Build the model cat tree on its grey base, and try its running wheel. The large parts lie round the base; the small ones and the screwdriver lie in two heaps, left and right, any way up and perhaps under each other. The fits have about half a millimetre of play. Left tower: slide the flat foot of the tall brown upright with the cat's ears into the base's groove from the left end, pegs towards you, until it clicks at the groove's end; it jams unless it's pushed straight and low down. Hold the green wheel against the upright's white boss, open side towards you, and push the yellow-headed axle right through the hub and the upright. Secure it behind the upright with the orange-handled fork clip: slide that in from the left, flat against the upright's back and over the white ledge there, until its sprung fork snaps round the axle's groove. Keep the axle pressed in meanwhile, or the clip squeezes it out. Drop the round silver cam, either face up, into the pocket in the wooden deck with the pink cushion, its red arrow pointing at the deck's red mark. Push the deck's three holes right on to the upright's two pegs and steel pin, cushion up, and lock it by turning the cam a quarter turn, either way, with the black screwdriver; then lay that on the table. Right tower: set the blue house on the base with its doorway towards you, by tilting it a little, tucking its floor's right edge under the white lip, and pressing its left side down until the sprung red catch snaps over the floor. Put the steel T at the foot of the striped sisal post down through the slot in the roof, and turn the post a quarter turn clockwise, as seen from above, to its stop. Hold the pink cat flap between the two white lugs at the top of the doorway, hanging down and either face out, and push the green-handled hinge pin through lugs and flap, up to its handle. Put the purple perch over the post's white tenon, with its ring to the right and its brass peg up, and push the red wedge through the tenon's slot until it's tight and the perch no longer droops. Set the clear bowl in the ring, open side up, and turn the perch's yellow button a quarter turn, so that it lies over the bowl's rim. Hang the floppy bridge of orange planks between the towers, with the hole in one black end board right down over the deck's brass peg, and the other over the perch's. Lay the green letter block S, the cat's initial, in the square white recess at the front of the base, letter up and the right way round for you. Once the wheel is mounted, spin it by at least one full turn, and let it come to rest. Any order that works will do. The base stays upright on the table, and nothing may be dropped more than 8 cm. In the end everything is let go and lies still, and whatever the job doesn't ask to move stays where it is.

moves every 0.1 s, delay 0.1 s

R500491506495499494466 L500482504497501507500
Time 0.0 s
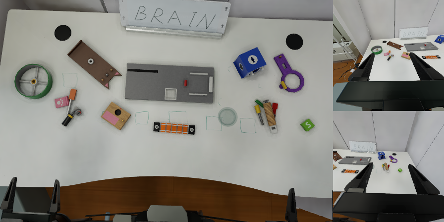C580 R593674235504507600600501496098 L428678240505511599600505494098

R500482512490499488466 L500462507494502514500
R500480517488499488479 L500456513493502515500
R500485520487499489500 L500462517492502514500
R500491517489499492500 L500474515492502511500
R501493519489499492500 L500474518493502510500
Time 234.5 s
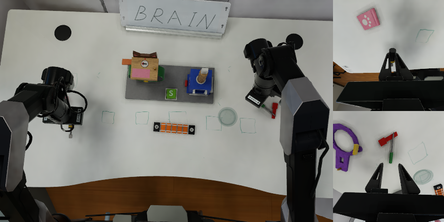C580 R582726300520597484436500423044 L433722281498600492600501495016

L494520493494499500490
L496515494495499499490
L497513496
L499512498
L500510498
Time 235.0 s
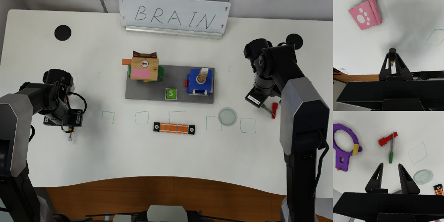C580 R582726300520597484436500423044 L431729280499599486600501496016

L500510498
L500510498
L500510497
L500507497
L500504498
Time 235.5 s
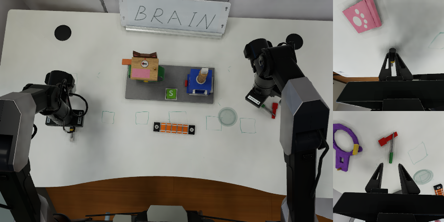C580 R582726300520597484436500423044 L431733280499599485600501496016

L500503498
L500502498
L500502498
L500502498
L500502499
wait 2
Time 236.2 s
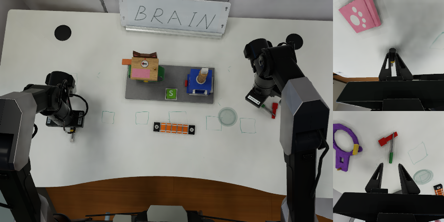C580 R582726300520597484436500423044 L431733279499599485600501496016

hold
hold
L500500500501500500514
L500500500500500500514
L500500500500500500511
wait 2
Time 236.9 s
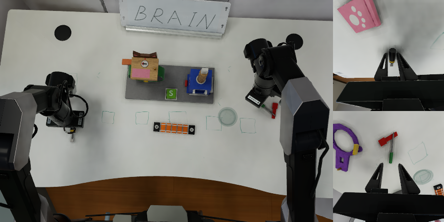C580 R582726300520597484436500423044 L431734279499599485600500496028

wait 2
L500485500
L500470500
L497474507501508501537
L495486513502515501537
L494496512500517501523
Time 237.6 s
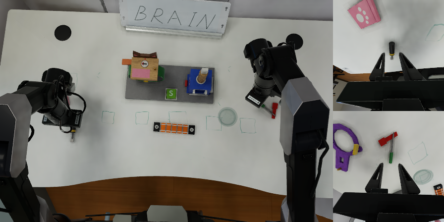C580 R582726300520597484436500423044 L431727280498599484599500488051

L493500509498517502505
L492501510498517502500
L493501510498518502500
L493501510499518502500
L493501509499517501500
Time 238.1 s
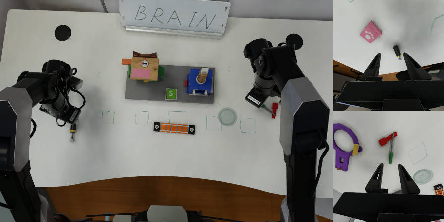C580 R582726300520597484436500423044 L428726285491598484590501457064

L493501509498517501500
L492501510498517502500
L492501510498517502500
L493501509498517502500
L493501510499517502500
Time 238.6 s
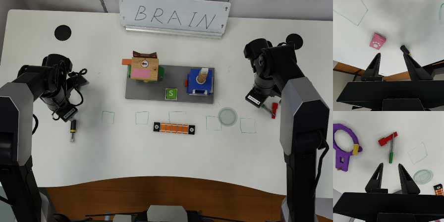C580 R582726300520597484436500423044 L425726290485598486572501430064

L493501510499518502500
L493500510499518502500
L493500510499517501500
L495500507499509501500
L495501506499508502500
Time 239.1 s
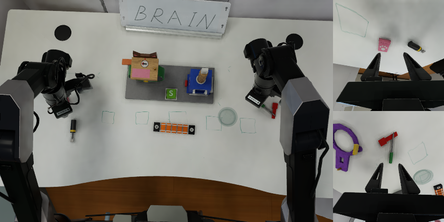C580 R582726300520597484436500423044 L422726294479597489547500412064

L495501507499511501500
L495501506499511501500
L495500507500510501500
L495500507500511501500
L495500508500512502500
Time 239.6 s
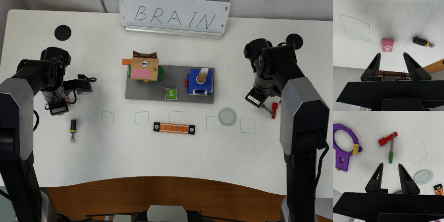C580 R582726300520597484436500423044 L420726297477597491530498405064

L496500505500507502500
L498500503
hold
hold
hold
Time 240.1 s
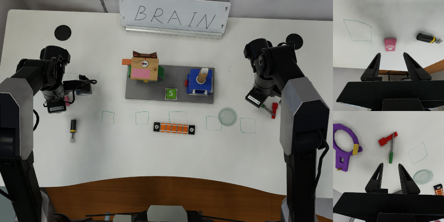C580 R582726300520597484436500423044 L419726298475597493522499402064

hold
hold
hold
L498510500500498500487
L495521500500497500487
L496518499499498500493
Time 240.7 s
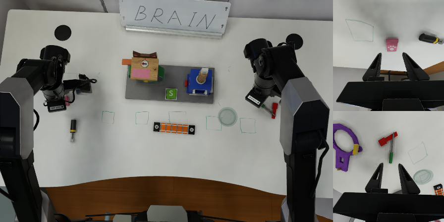C580 R582726300520597484436500423044 L419727300474597495523501403056

L498516495
L499514497
L499510498
L500506497
L501502498
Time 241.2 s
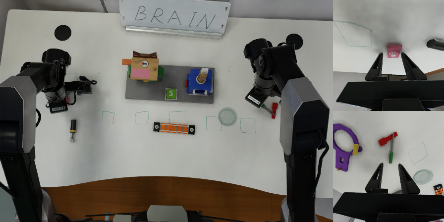C580 R582726300520597484436500423044 L417734299474596493524500403052

hold
L501500498499500499460
L501500499499500499460
L500500499500500500462
L500501499500500500472
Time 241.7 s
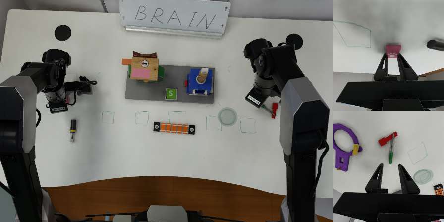C580 R582726300520597484436500423044 L417734299474596493524500403029

L500500499500500500472
L500500499499500500472
L500493499
L500485500
L500480502
L500477504
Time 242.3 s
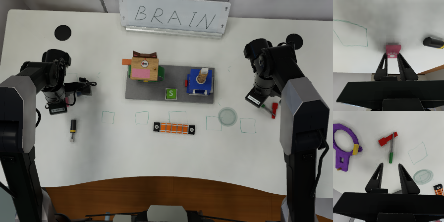C580 R582726300520597484436500423044 L417732297474596490524497403029

L500483504
L500491504
L500496503
L500497502
L500497502
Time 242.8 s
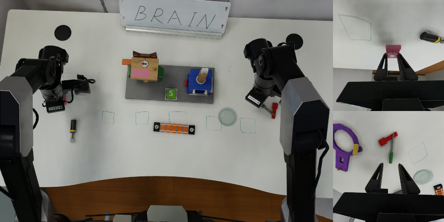C580 R582726300520597484436500423044 L417728298474596491524498403029

L500497502
L500498502
hold
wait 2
R501510500500502500487
R501521499500503500487
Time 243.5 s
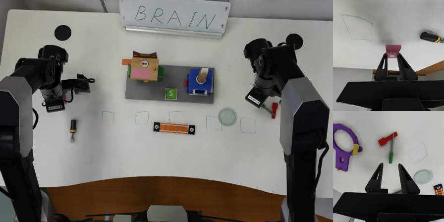C580 R582726301520597484436501423042 L417727299474596492524498403029

R501523497499502500493
R502521496
R501511498
R500505499
hold
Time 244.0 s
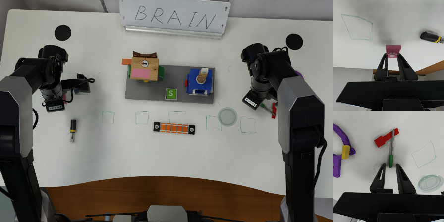C580 R582733300520597483435501424032 L417727299474596492524498403029

hold
R500501500500500501468
R500501500500500501468
R500500500500500500482
R500500500500500500491
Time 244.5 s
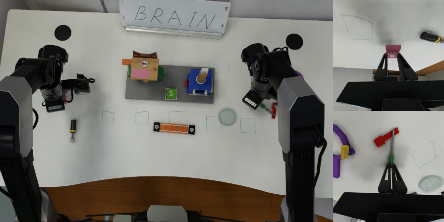C580 R582734300520597483435500424009 L417727299474596492524498403029

R500500500500500500491
R500500500500500500492
R500492500
R500485500
R500480501
R500478502
R500485502
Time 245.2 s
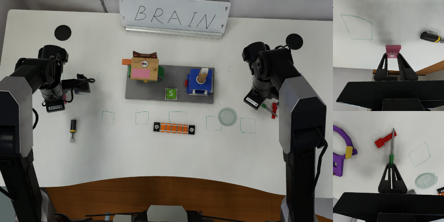C580 R582730299520596482435499424009 L417727299474596492524498403029

R499493502
R500497501
hold
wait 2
R505496500499494502492 L513496493505497496490
R510494500498488503491 L526492486509494493490
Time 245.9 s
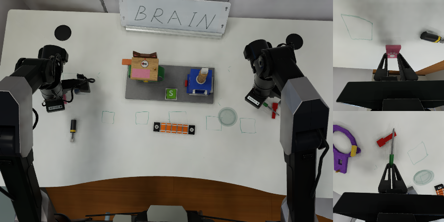C580 R582727300519597483436499423009 L418727299475597493525500403029

R511493501499489503492 L527489484508495494490
R508494501499488504491 L531488488509495493490
R507494501499486505491 L534490490511493492490
R506495500499490503491 L527493491509495494490
R505495500499489503491 L529493492509496493490
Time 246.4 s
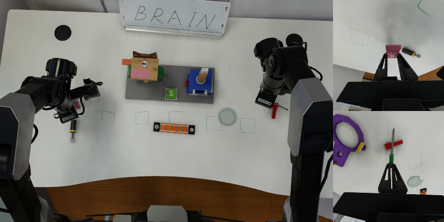C580 R586724300517597484456493411010 L431724293487599505538510408029

R504495500499485504491 L534494492510493492490
R503496500500489503491 L528495492508496494490
R504495500500489503491 L529495493508496493490
R503495500499485504491 L534495494510493491490
R503496501499490503491 L527496494508496494490
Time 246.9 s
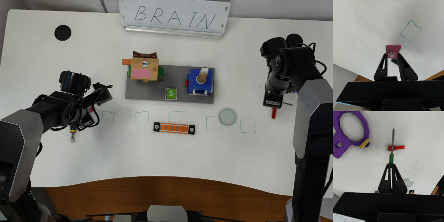C580 R588722300515598486478489403009 L444722290498598520551518416029

R503497501500490503491 L529496494508497494490
R502497500499485504491 L534497496510493492490
R502497500500489503492 L527498495508496494490
R502496500500489503491 L528499494508497494490
R501496500499485504491 L532499497510493492490
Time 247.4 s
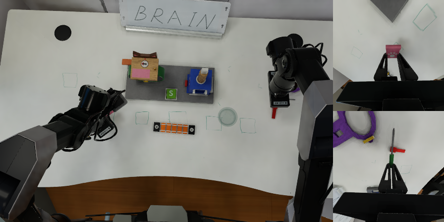C580 R589721300512599488500487401009 L459721288508593535562523425029

R501497501500490503491 L527499496507496495490
R501497501500489503491 L528500496507496495490
R501497500500484503491 L533501498510493492490
R501497500500489502492 L527502496507497494490
R500497500500490503491 L527506495506497495490
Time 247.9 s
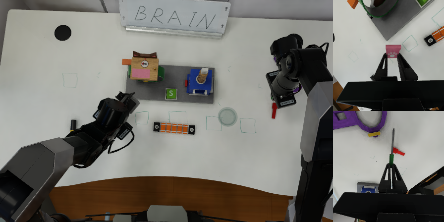C580 R590720300509599489525487404010 L473718289515585551574525438029

R500497501500485504491 L531504499509492493490
R501497500500489502491 L528505497507496495490
R500497500500489502491 L528508496506497496490
R499498500500485503491 L532507499509493494490
R500498500500489503492 L527507498506496495490
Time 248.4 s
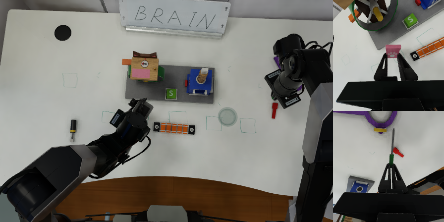C580 R590719300507599490547488412009 L486718289517574565584524452029

R500498500501489503491 L529509497506497495490
R499498500501485503491 L532506504509493493490
R499498500500489502491 L528507502507496495490
R498497501500489502491 L529510500507496496490
R498498501501485503491 L531509504509493494490
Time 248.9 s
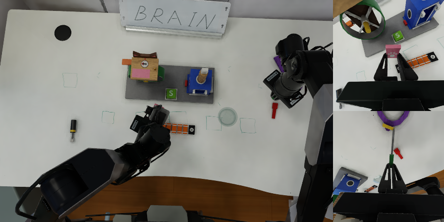C580 R590718300504600492565491425009 L499719290517562577591520463029

R499499500501489503491 L528509502507496495490
R499498500501489503491 L528512502506496495490
R498498500501485503491 L531510506509492493490
R498498500501489502491 L528510505507495495490
R498498500501489502491 L529514504506496496490
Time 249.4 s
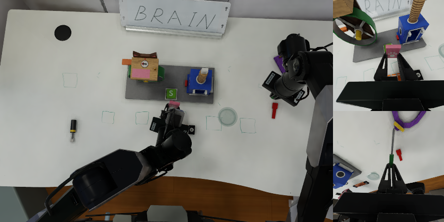C580 R589717300501600494582496443010 L513719293515547587597512477029

R497498501501487502491 L528512508508494494490
R497499500501489502491 L527511507508494494490
R497499500501491502491 L522515505505496497490
R498499500501493502491 L517514505504497498490
R498499500501494501491 L513511506503497497490
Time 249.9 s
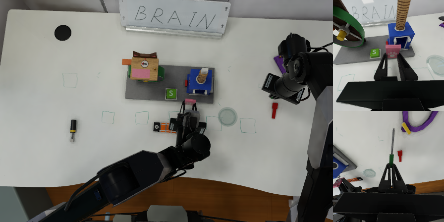C580 R588717301499600495591499459010 L525721297510535593599505487029

R498499500500495501491 L511510504503498498490
R498499500500496501491 L509508503502498499490
R499500500500497501491 L507508502502499499490
R499500500500497500491 L507506502502499499490
R499500500500496500491 L506507502
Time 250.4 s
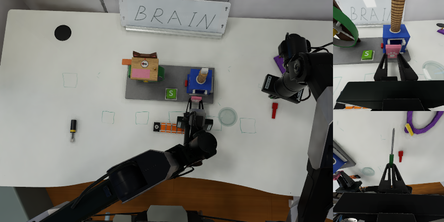C580 R587717300498600495594501466010 L530723300508530595600500491029

R498500500500496501491 L507506502501498499490
L505505501
L503506499
L500505498
L500504498
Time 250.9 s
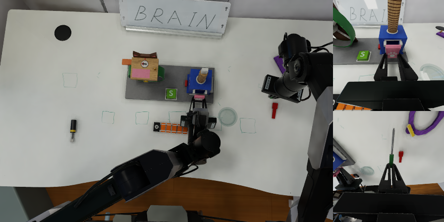C580 R587717301497600495595501469010 L532724301507528596600498493029

L500503499
L500503498
L500503499
hold
hold
hold
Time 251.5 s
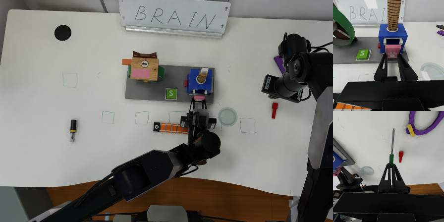C580 R587716301497600495595501469010 L532725301507528596600499493029

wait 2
R498500500501492501491
R496500500502484502491
R495499501503482503492
R495498500503482503491
R495498500503482502491
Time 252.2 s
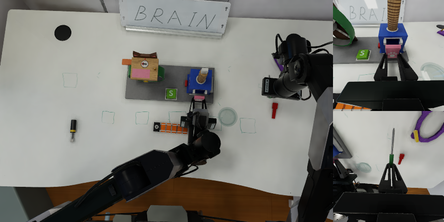C580 R586717301495600497599505491010 L532725301507528596600499493029

R494498500502481502491
R492498500502481503491
R492499501503482503491
R492499501504482502491
R491499500503481502491
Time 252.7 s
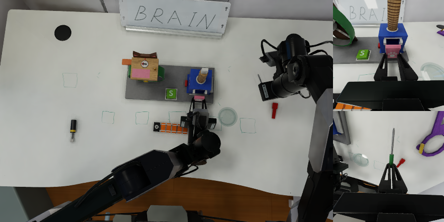C580 R583716301491600499596509525010 L532725301507528596600499493029

R490499499503481502491
R491499500504482502491
R490500500504481502491
R490499500504481502491
R489500500504482502491
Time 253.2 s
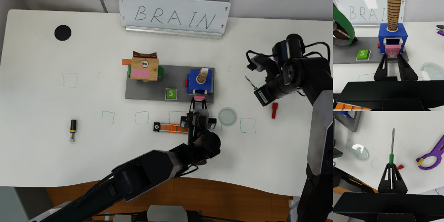C580 R579716301487599502581509558010 L532725301507528596600499493029

R489500500504482502491
R488500500504481502491
R488501500504481502491
R487501500504482502491
R486501500505482502491
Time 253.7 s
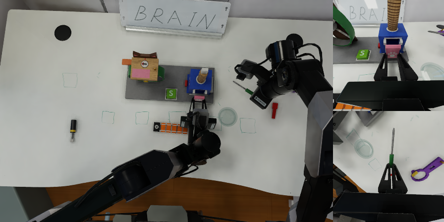C580 R573717302483599503556507582010 L532725301507528596600499493029

R485502500505481502491
R485502499505481501491
R484502499505482501491
R484503499504484501491
R489502500503489501491
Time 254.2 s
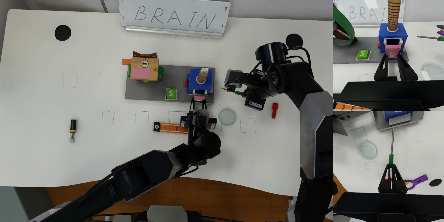C580 R566718302479598506526500597010 L532725301507528596600499493029

R491502500502493501491
R492502500502494500491
R491503499502494500491
R492503499501494500491
R493503499501494500491
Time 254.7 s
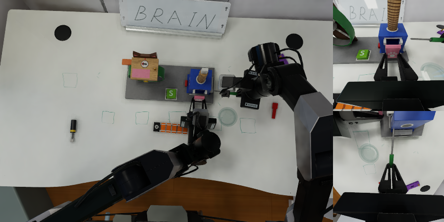C580 R562718303478597507513496599010 L532725301507528596600499493029

R492504500501494500491
R494503499501496500491
R497502500
hold
hold
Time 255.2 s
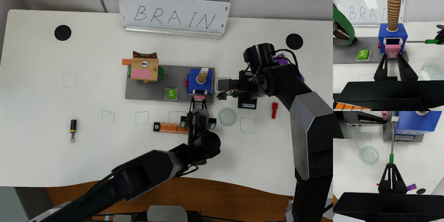C580 R559719303477597507506494600010 L532725301507528596600499493029

hold
R498501499498500500491 L499501502
R496501499497501499491 L499503505499500501490
R496502500497501499491 L499503505
R497502500 L499502503
L499501502
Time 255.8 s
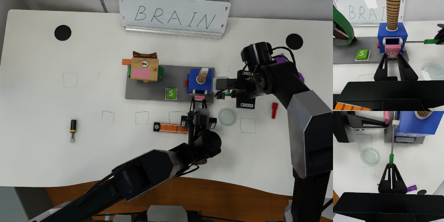C580 R558719302477597504506497600010 L532725301506529596600500493029

hold
L500500502
L500500503
L500500504
L500500504
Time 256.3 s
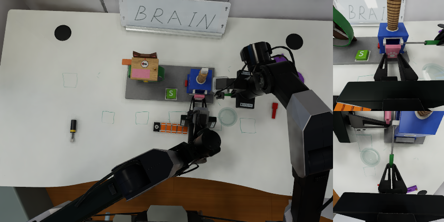C580 R558719302477597504506497600010 L532725302507529596600499493029

L501500505
L500501503
hold
hold
hold
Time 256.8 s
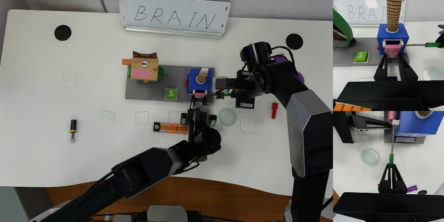C580 R558719302478597504507497600010 L532725303507529596600499493029

hold
L500500503
L499500506499500501490
L499499506
L500498503
L500498502
hold
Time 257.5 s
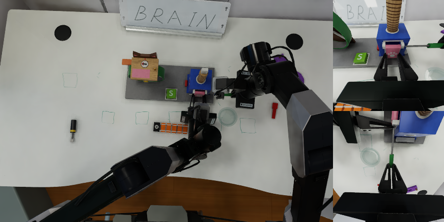C580 R558719302478597504507497600010 L532726305507530595600500493029

hold
hold
hold
L500499499
L501498498
L501499499
hold
hold
L501500498
L501500498
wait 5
L500498500501499501490
L500497501
hold
hold
